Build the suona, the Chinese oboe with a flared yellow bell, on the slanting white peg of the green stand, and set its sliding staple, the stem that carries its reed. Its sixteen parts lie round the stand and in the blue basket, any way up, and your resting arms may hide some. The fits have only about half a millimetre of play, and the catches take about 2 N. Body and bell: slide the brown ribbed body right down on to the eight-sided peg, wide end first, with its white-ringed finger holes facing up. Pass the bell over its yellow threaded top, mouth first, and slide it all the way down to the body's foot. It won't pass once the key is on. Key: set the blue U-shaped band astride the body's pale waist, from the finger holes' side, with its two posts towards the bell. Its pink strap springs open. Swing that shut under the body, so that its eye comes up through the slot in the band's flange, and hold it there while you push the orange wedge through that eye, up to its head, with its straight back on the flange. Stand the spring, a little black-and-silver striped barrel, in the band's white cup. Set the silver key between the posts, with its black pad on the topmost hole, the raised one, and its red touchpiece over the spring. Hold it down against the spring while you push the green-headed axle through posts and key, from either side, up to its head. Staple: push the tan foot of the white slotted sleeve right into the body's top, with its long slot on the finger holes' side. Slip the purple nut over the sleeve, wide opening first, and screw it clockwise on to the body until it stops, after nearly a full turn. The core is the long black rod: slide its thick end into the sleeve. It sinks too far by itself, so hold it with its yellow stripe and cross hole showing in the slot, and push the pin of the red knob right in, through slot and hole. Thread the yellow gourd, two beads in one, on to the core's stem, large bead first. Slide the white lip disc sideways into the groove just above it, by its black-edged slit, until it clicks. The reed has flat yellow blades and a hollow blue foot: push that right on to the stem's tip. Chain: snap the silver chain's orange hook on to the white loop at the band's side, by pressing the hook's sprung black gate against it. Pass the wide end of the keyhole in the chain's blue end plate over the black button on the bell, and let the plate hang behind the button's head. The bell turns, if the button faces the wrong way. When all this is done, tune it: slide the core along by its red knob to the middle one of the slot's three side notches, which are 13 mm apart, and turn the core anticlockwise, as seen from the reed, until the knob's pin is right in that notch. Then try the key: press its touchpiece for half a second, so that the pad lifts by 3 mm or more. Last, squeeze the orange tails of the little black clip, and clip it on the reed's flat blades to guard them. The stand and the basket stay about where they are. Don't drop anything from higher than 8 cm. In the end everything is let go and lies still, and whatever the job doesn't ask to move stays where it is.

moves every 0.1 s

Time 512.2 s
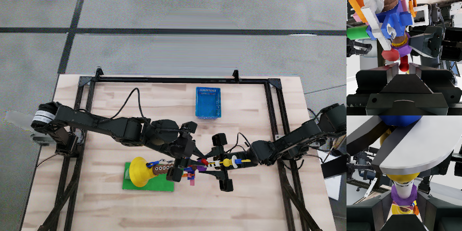C566 R521698293403483482486475596036 L526691294587541473531496595017

L499500500500500500495
L499499500500500500505
hold
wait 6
L501500500
hold
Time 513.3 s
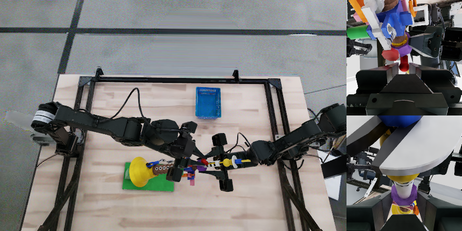C566 R521698293403483482486475596036 L526691294587541473531496595017

L500500500499501500500
hold
L501501500
hold
L501499500499501500500
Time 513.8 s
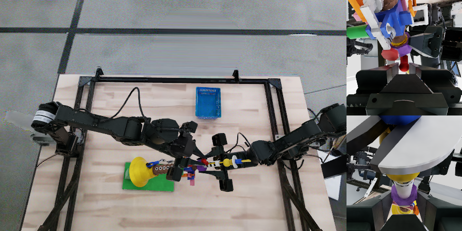C566 R521698293403483482486475596036 L526691294587541472532497595017

hold
hold
L501500500499500499500
L501500501499501500500
L501499500
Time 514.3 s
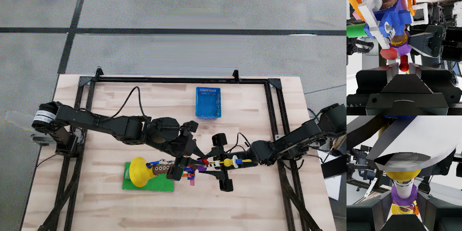C566 R521698293403483482486475596036 L526690294587540471533498594017

L502498500
L503498500
L503497500
L503498499
L504498500
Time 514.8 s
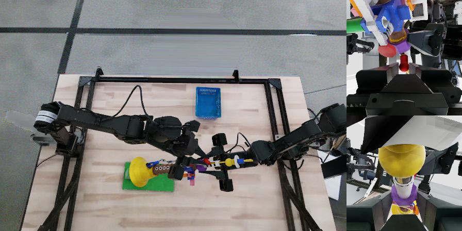C566 R521698293403483482486475596036 L527690294586540470533499594017

L503497500
L503498500
L502499500
hold
hold
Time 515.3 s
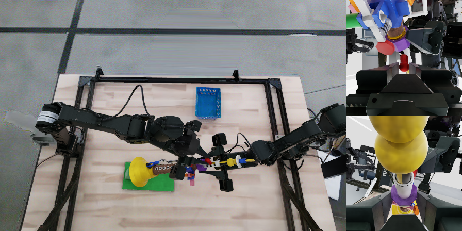C566 R521698293403483482486475596036 L528689294586541470533499594017

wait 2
L500500500500499500500
hold
L500500500501499500500
hold
L500499499501499499500
hold
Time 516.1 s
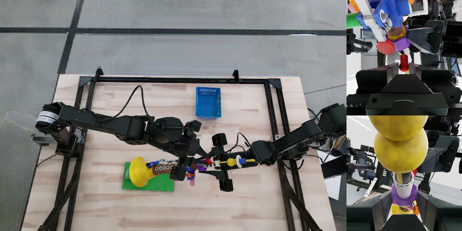C566 R521698293403483482486475596036 L528689294587541471532498595017

L500501500501499500500
hold
L500500500502499500500
hold
L500499500502498500500
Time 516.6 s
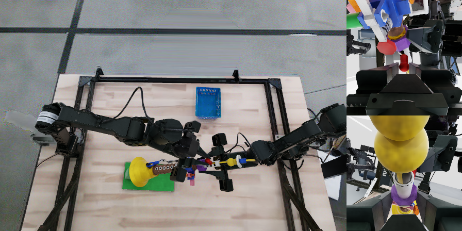C566 R521698293403483482486475596036 L529689293587541474531495595017

L500500499502498500500
L500500499503498500500
L500500499503498500500
L500499500503498500500
L500500499503498500500
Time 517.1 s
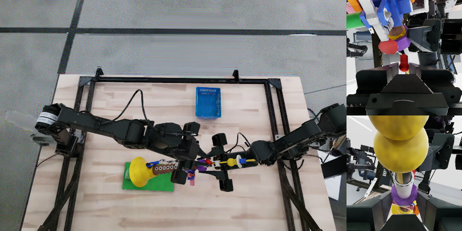C566 R521698293403483482486475596036 L529689293588542479527491596017

L500500500503498500500
L500501500502498500500
L500501500502498500500
L500501499503498500500
L500500499503498500500
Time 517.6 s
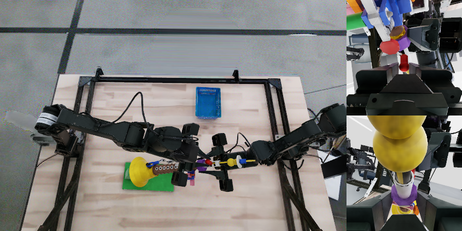C566 R521698293403483482486475596036 L529689293589543484524486596017

L500501500503497500500
L500500499503497500500
L500500500504497500500
L500500500504497500500
L500500499504497500500
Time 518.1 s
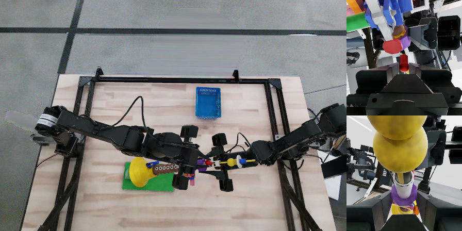C566 R521698293403483482486475596036 L529689293590543491520480596017

L500501499504497500500
L500500499504497500500
L500501499504497500500
L500500499504497500500
L500501499504497500500
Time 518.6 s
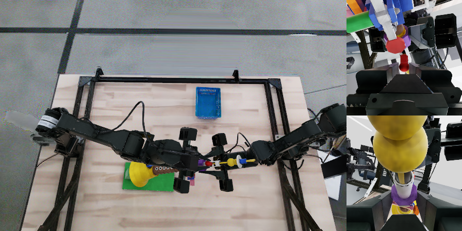C566 R521698293403483482486475596036 L529689292590543498515473595017

L500500499504498500500
L500500499504498500500
L500500499504497500500
L500501499504497500500
hold
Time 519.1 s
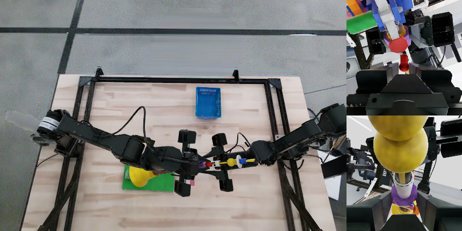C566 R521698293403483482486475596036 L529689292590543505511467594017

hold
hold
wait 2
L500500499503497500500
L501501499507494499500
L501501498509492499500
